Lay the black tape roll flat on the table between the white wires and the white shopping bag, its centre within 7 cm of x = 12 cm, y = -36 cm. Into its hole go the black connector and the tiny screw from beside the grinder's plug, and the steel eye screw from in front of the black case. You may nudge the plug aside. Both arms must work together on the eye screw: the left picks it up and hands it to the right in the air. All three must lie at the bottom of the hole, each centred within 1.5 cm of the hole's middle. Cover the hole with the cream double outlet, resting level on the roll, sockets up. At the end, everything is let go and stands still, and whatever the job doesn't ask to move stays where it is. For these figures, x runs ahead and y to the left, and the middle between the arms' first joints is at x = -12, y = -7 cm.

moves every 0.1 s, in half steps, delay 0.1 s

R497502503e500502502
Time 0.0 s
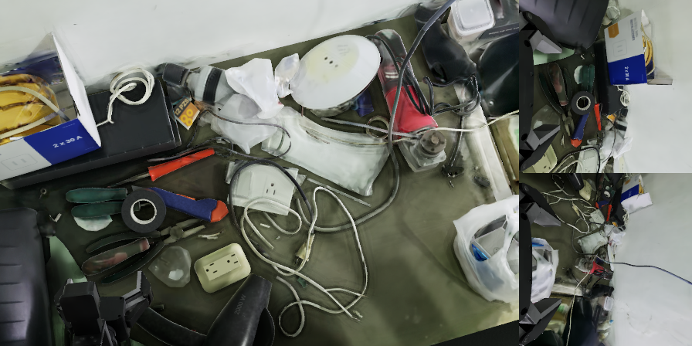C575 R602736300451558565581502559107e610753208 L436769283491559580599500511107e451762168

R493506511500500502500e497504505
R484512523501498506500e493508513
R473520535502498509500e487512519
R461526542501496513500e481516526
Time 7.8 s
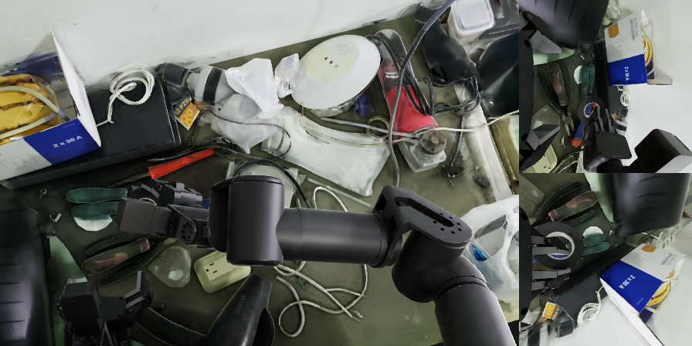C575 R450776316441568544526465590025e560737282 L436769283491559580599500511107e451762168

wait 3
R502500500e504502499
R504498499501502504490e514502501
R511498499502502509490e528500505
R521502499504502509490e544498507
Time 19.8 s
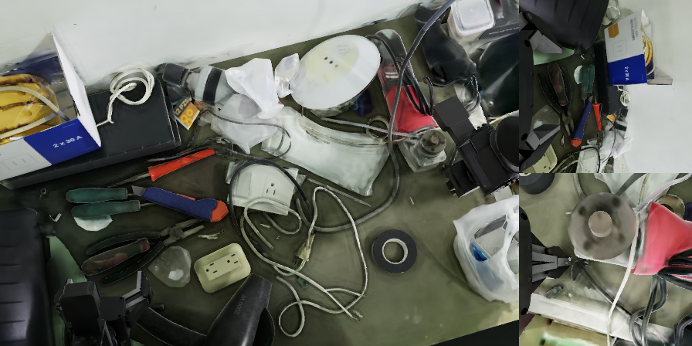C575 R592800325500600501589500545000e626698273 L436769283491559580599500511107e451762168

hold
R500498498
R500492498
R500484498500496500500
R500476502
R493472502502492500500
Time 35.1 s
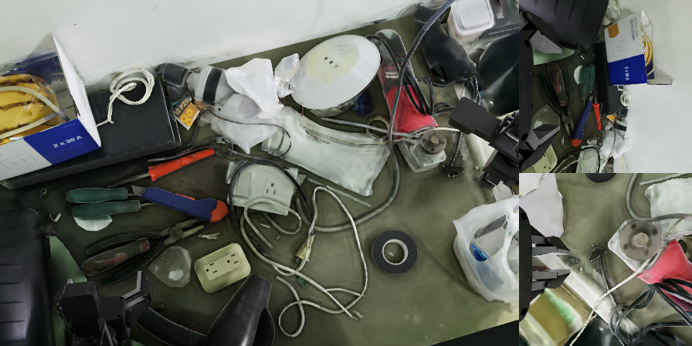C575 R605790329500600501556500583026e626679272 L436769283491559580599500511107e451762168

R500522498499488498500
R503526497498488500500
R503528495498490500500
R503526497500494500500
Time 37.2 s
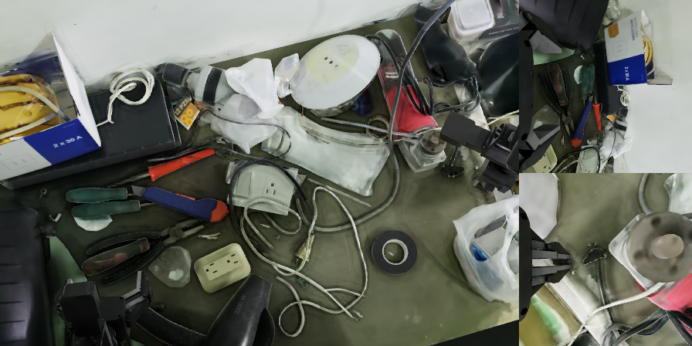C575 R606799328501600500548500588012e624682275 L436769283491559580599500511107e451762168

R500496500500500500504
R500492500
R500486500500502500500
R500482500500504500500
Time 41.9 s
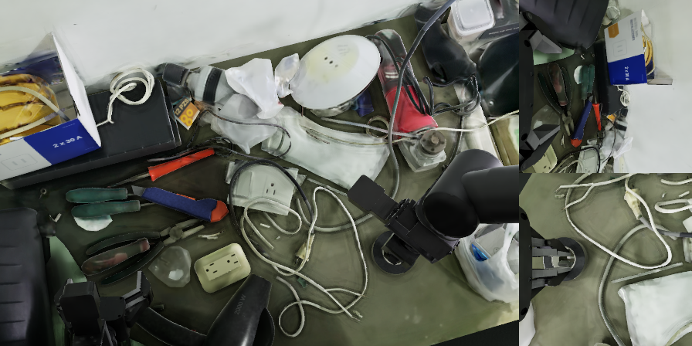C575 R562795295500600500564500577019e610672284 L436769283491559580599500511107e451762168

hold
hold
hold
R500496500500498500500
R500490500
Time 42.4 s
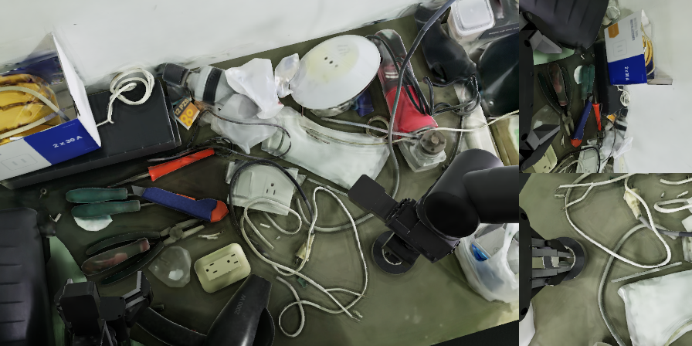C575 R562794295500600500564500577018e610672284 L436769283491559580599500511107e451762168

R498484500500488500505
R499478498500478500505
R498480500500478500506
R498484500500484500500
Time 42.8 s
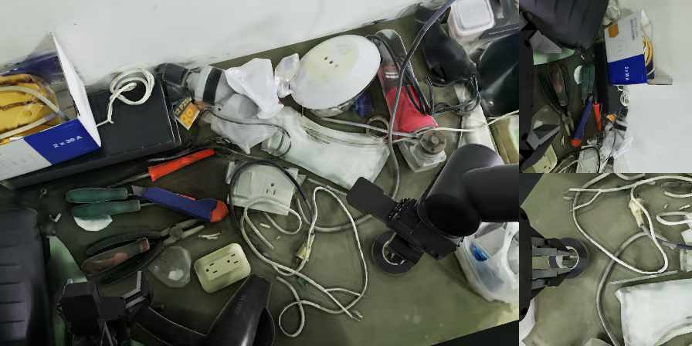C575 R562791295500600500554500584023e610670284 L436769283491559580599500511107e451762168

R498492500500492500500
R497498497
hold
hold
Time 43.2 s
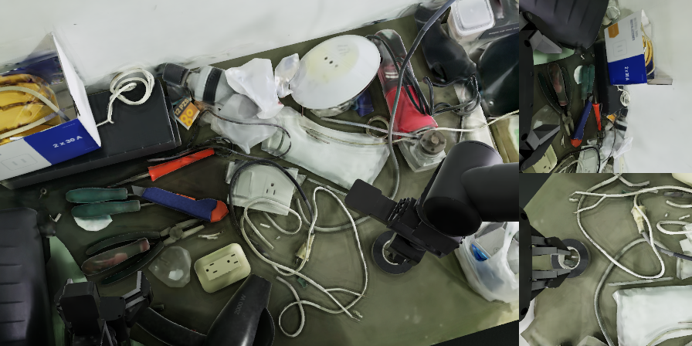C575 R562790295500600500551500586025e610668283 L436769283491559580599500511107e450762169

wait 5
L497502503498502501500
L492502506495506503500
L484504517490512508491
L474504522485516511491
L468502531482520514483
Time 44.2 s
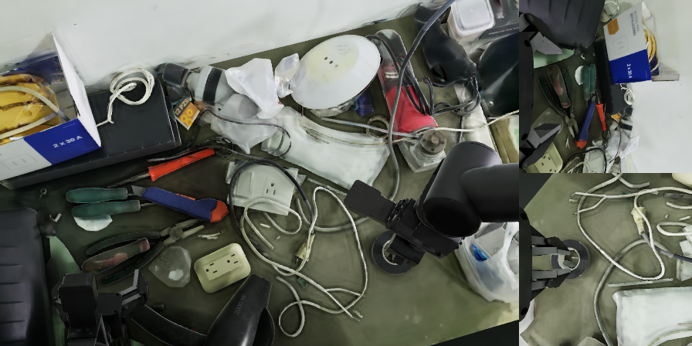C575 R562790295500600500551500586025e609668283 L434771285494565575600505503100e439760175

L463504534482522516488e347446559
L449506533479520519484
L448504537477522519489e368420566
L454504536477522519484
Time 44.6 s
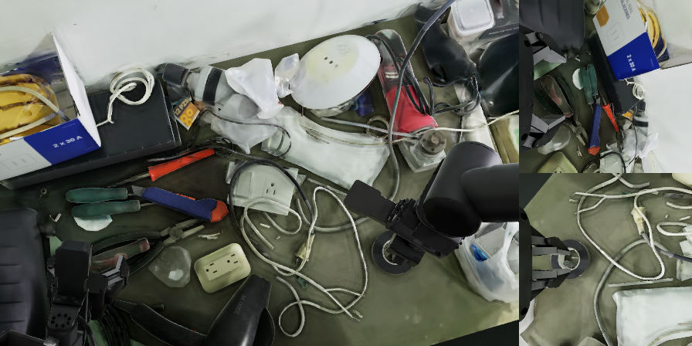C575 R562790295500600500551500586025e609668283 L428773291499576565598515484081e416750188

L458506535479522518489
L463508532478524515484
L461508532477524517489e428392556
L461506534479524519484e442394560
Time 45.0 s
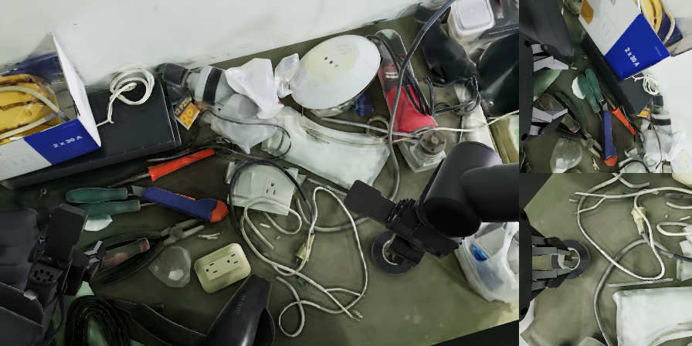C575 R562790295500600500551500586025e609668283 L420775297501585552591521464062e399733200

L457508533479524519488
L461508534479524518483
L461506532477524517488
L461506532477522517484
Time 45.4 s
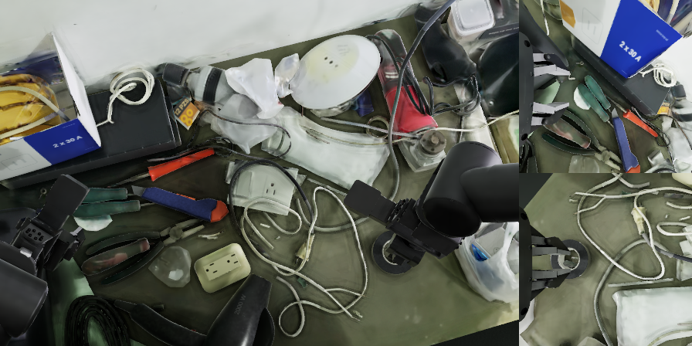C575 R562790295500600500551500586025e609668283 L412777303498593537580523445043e393717212

L461506534479522518489
L463508532479524518484
L461508532479524518489
L461514532479522518487
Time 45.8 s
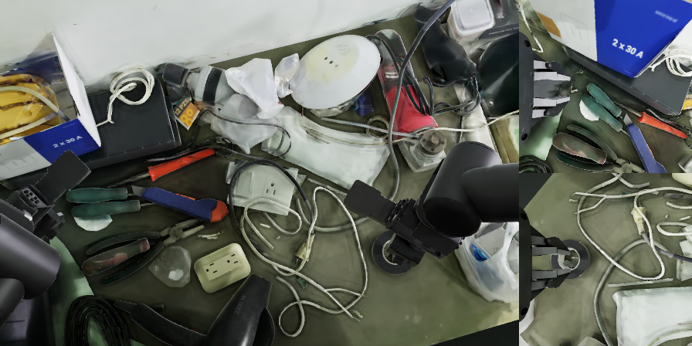C575 R562790295500600500551500586025e609668283 L405779310493597523566522428025e394708223

L460520529477522517492
L463530526480520516493
L468532523485516513500
L476530515487512509500
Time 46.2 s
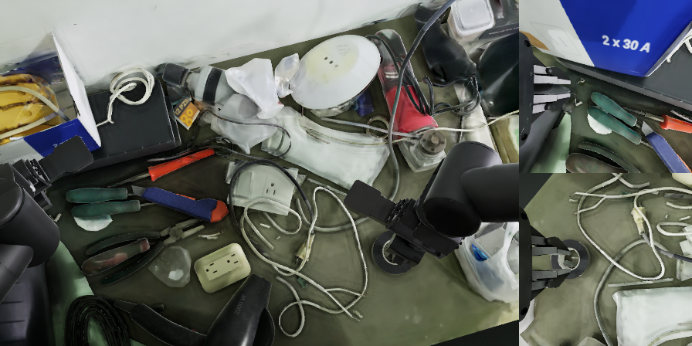C575 R562790295500600500551500586025e609668283 L398785315485598511553517417016e398705233

L481524512492508508500
L485520509493506504500
L490518508493506502500
L488514507495506505500
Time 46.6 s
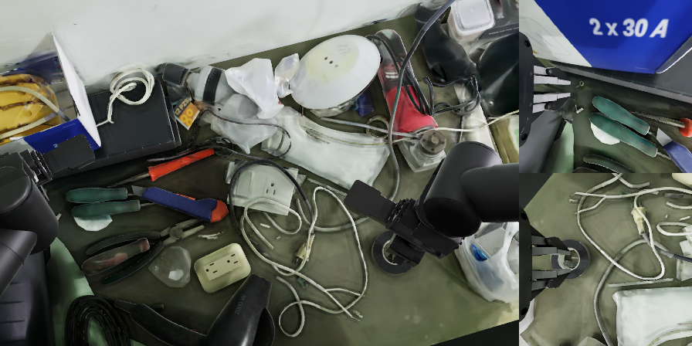C575 R562790295500600500551500586025e609668283 L395789318482598506547514413015e401706237

L493512504497504503500
L495510503498502501500
L493510502497504503500
L495512503495504503500
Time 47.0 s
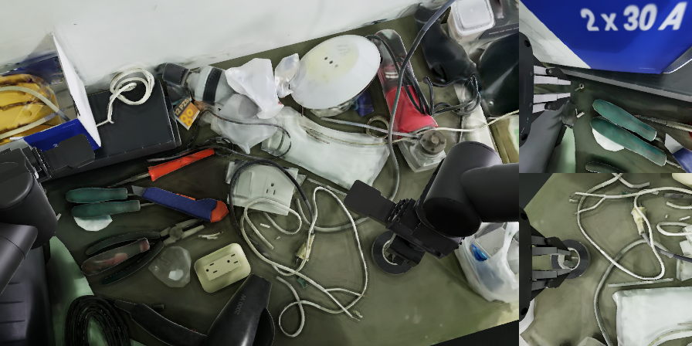C575 R562790295500600500551500586025e609668283 L394791319480598505545514412015e403706239

L495512503
L495508503498502501500
L498504501
hold
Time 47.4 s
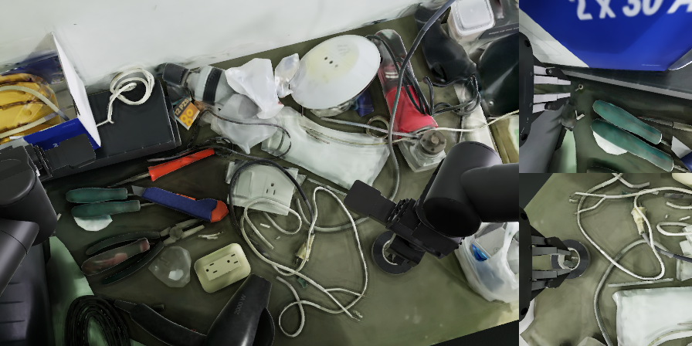C575 R562790295500600500551500586025e609668283 L393792319479598503544512411015e404707240

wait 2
L500506502
L498510500
L496518499
L496520499
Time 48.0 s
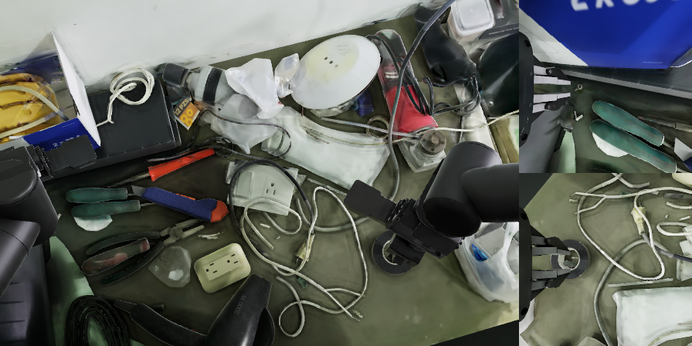C575 R562790295500600500551500586025e609668283 L393794319479598503543512411015e404708241

L498518500
L500514500
L500512500
L500512500
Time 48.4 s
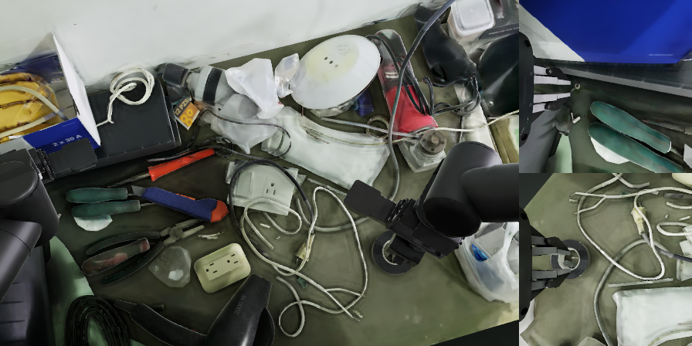C575 R562790295500600500551500586025e609668283 L392797319479598503543512411015e405709241

L500512500
L500512500
L500508498
L500506498
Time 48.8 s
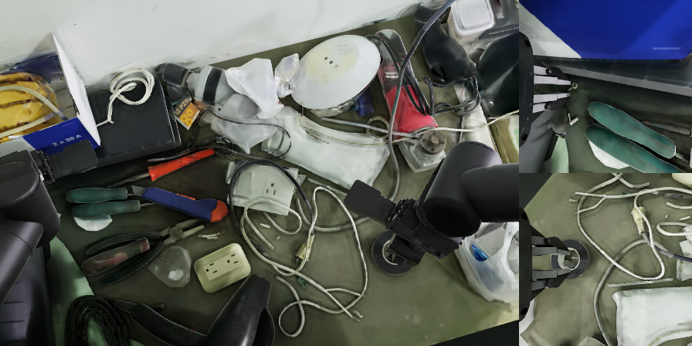C575 R562790295500600500551500586025e609668283 L392799319479598503543512411015e406710241

hold
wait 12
L500502500500500500495
L498502501500500500495
L497502503500500500494
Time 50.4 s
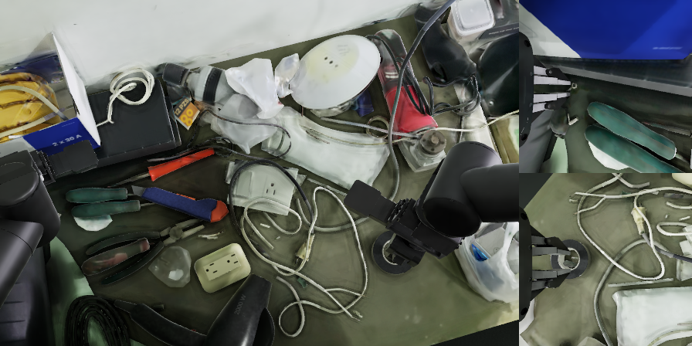C575 R562790295500600500551500586025e609668283 L392799319479598503543512411012e406711241

L495500503500500500495
L496500501500500500495
L498500500500500500495
L498498500500500500495
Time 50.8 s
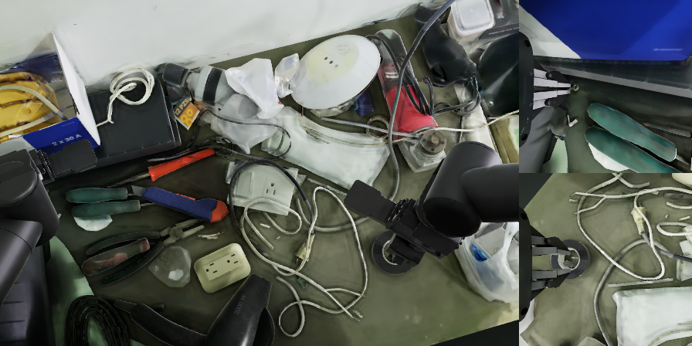C575 R562790295500600500551500586025e609668283 L392800319479598503543512411005e406711241

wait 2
L498494500500500500506
L498488500
L502478500
L506470499
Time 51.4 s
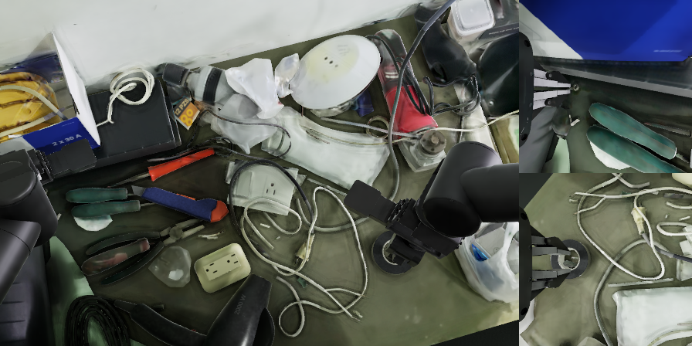C575 R562790295500600500551500586025e609668283 L392798319479598503543512411005e405709241

L514460495
L518456492
L518464494
L514472495
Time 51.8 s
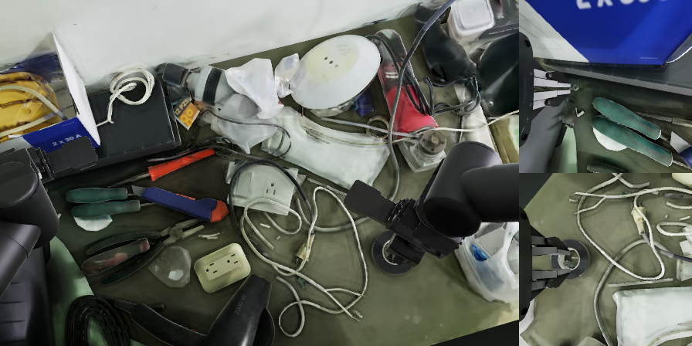C575 R562790295500600500551500586025e609668283 L395790318479598503543512411005e403706239

L507484498
L502492500
hold
hold
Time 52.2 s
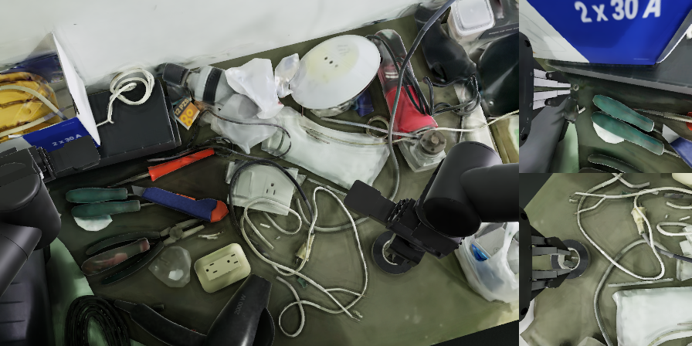C575 R562790295500600500551500586025e610669283 L396789317479598503543512411005e402705239

R469498507503496511500e504506499
R390486518509490539500e517524496
R306454528517482572500e533544490
R266404531523476592500e543554484
R283358520524474593500e545552478
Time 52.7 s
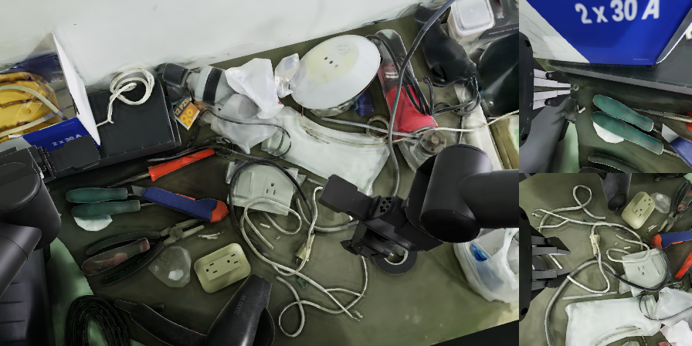C575 R527780301455589509537510592025e615675281 L396788317479598503543512411005e402705239

R339346510526476579500e539544477
R409388500519484550500e527528482
R469456499506494518500e510512492
R496492499
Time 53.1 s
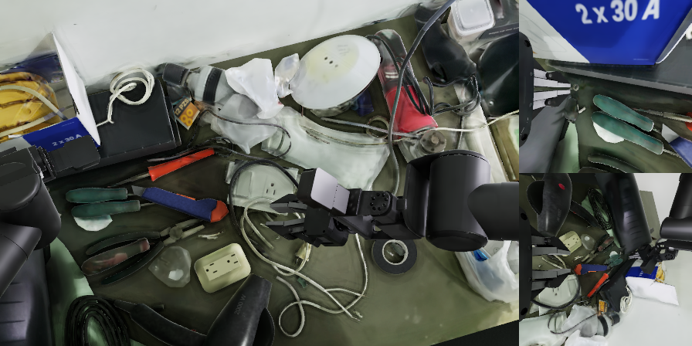C575 R505757302424564511522509597025e620681278 L396788317479598503543512411005e402705239

hold
hold
hold
L507498498500502498500
L516494496501502494500
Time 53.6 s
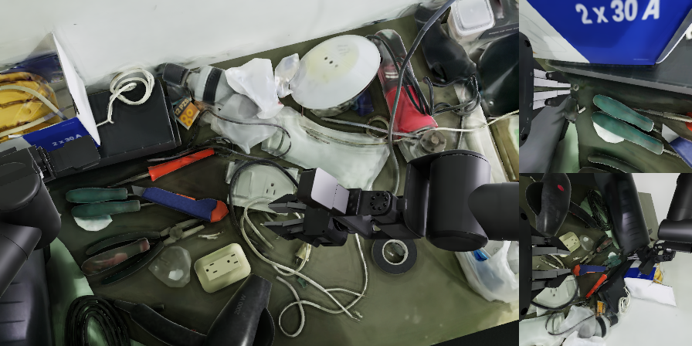C575 R505757302424564511522509597025e621682278 L396788317479598503543512410005e402705238

L535484492501504488500
L549476492502506482500
L556474489503506480500
L559474488503506478500
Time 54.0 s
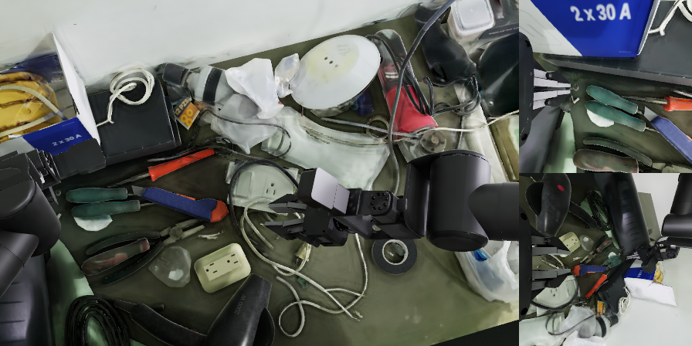C575 R505757302424564511522509597025e621682278 L405785314491599505541508409005e399704235

L562478491502508476500
L562484491502510474500
L566492492503510470500
L565498494504510468500
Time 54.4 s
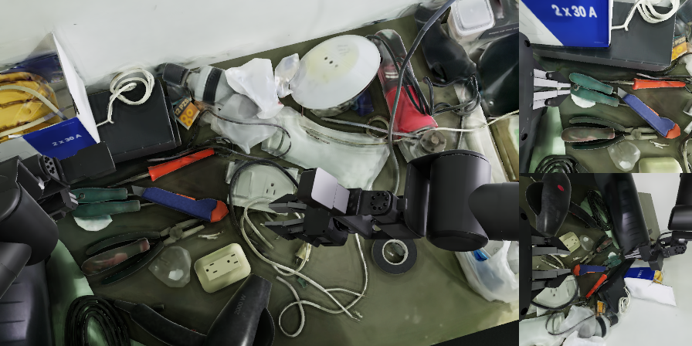C575 R505757302424564511522509597025e621682278 L418781312510599506536502407005e397704231

L565498494504510466500
L564498491502510466500
L564498491502510467500
L564500493504510468500
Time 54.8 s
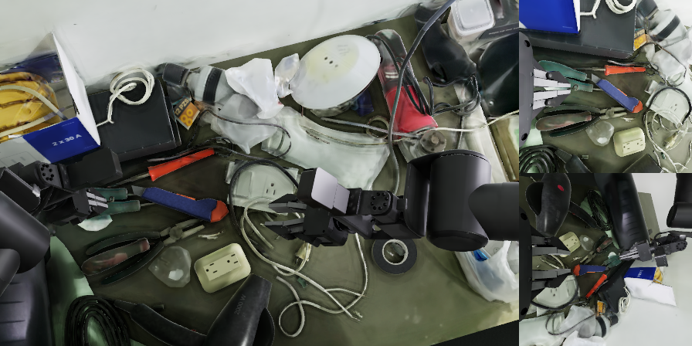C575 R505757302424564511522509597025e621682278 L432780311535594506528496404005e396707228

L564500493504510468500
L562500491502508467500
L564500493502510467500
L564500493502510467500
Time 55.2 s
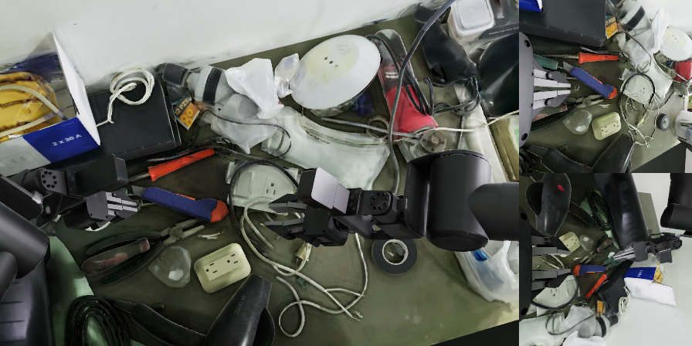C575 R505757302424564511522509597025e621682278 L445779309556583505519493402005e396711226

L566500492502510466500e513542499
L566500492502510466500e516544500
L566500492502510466500
L566500492502510467500
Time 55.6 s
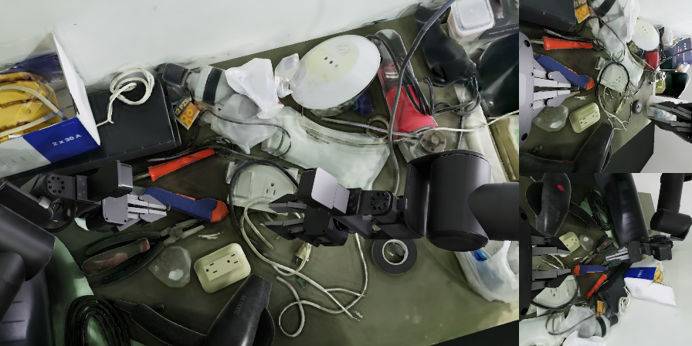C575 R505757302424564511522509597025e621682278 L459778307575566501509491401005e399719227

L564500491502508467500
L566500492502510467500
L564500491502510467500
L566500492502510466500
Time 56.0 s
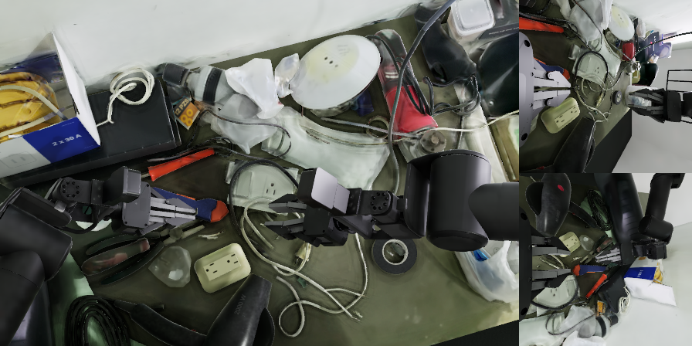C575 R505757302424564511522509597025e621682278 L473777306588547496500492400005e405726229

L564500491502508466500
L565500494502508467500
L564498493502510467500
L564498493502510467500e563552513
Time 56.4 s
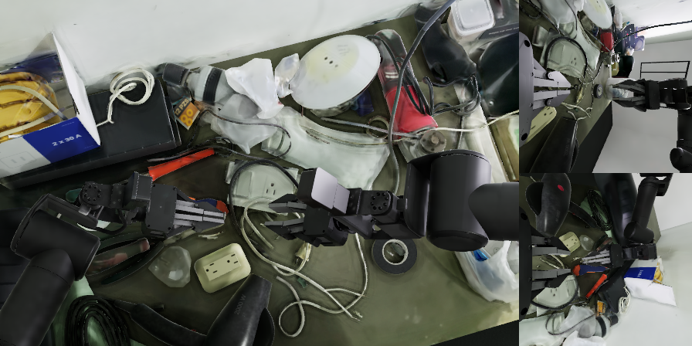C575 R505757302424564511522509597025e621682278 L486776304596524489490495401005e413735232

L536502497500504482500e538534503
L532494497499500487500
L532482497501502488500
L534484494501504488500
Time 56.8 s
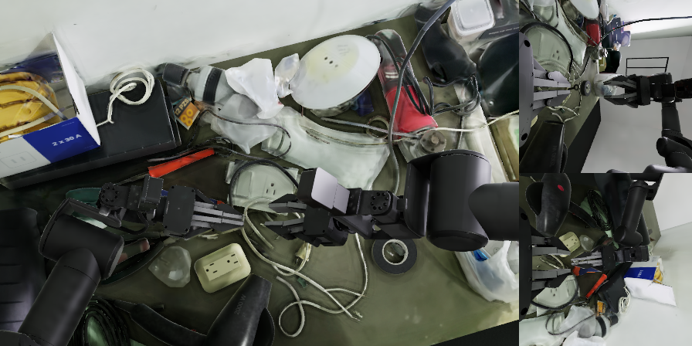C575 R505757302424564511522509597025e621682278 L494775303598513486487497401005e420740234

L532478496500502492500
L536472497500500492500
L530476495501502494500
L519484497
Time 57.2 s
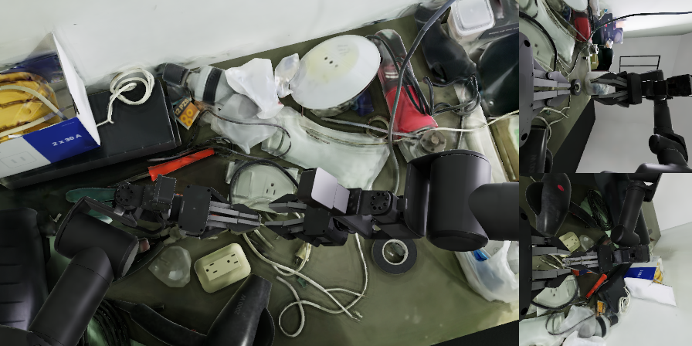C575 R505757302424564511522509597025e621682278 L500770302598508485485498401005e421741234

L511492499
L504496499
hold
hold
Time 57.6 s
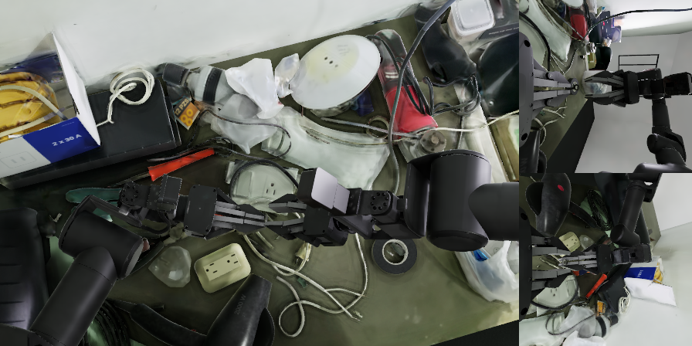C575 R505757302424564511522509597025e621682278 L501769302598508484484498401005e421741234

hold
L502498500
L506496499
L513490499
L515484498
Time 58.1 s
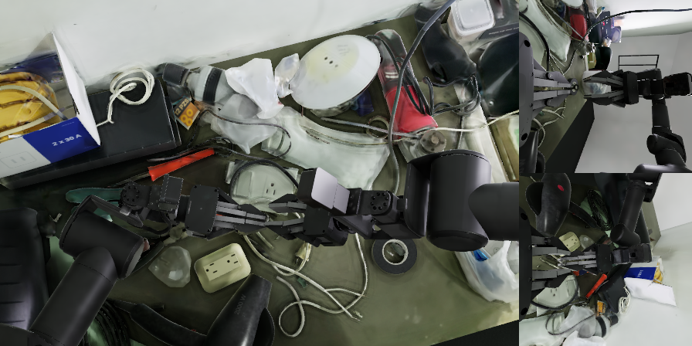C575 R505757302424564511522509597025e621682278 L503769301599508485485498401005e421741234

L516482496
L515486498
L511490499
L507492498
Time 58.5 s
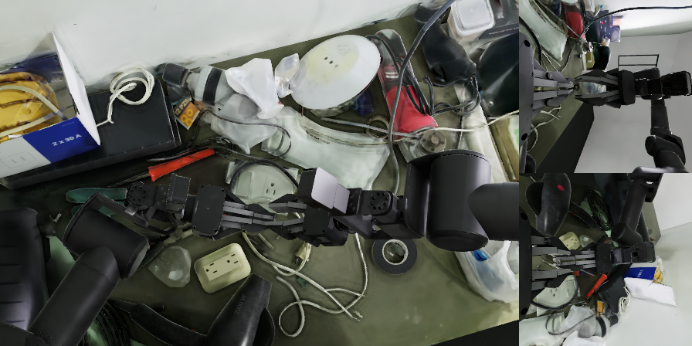C575 R505757302424564511522509597025e621682278 L505766301599508485485498401005e420740234

L504496499
hold
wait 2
R500500500500500500494
R500500500500500500494
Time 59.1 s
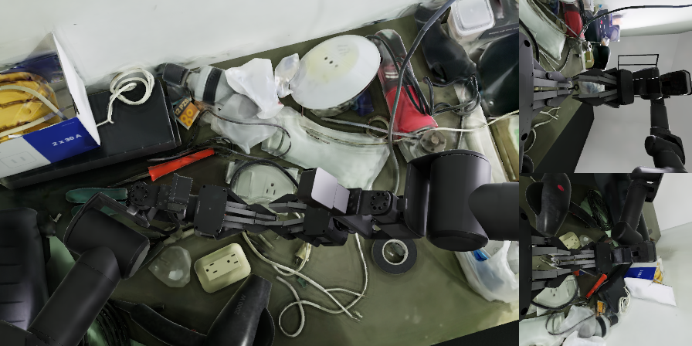C575 R505757302424564511522509597023e621682278 L506765301599508485485498401005e420740234

R500500500500500500488
R500500500500500500489
R500500500500500500491
R500500500500500500493
